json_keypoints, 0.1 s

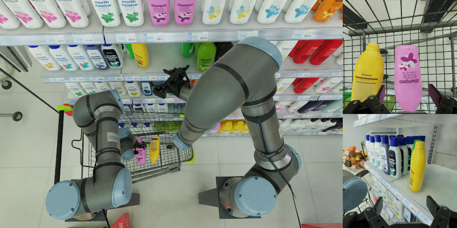R 504 17 111, 61 71 -35, 76 -65 0, 88. L 337 205 -613, -13 -17 -98, -9 98 -16, 87. Camera -4 -48 948, 37 1 -93, -2 -100 -1
{"right": {"points": [430.7, -68.1, 152.7, 463.0, 52.3, 110.7, 544.7, -17.6, 110.7]}, "left": {"points": [352.1, 225.4, -496.1, 332.0, 257.8, -621.9, 341.6, 152.3, -604.8]}}

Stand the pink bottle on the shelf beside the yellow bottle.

{"right": {"points": [430.7, -68.2, 152.3, 462.8, 52.3, 110.6, 544.6, -17.6, 110.5]}, "left": {"points": [347.4, 227.1, -520.4, 326.7, 258.7, -646.4, 338.0, 153.1, -628.7]}}
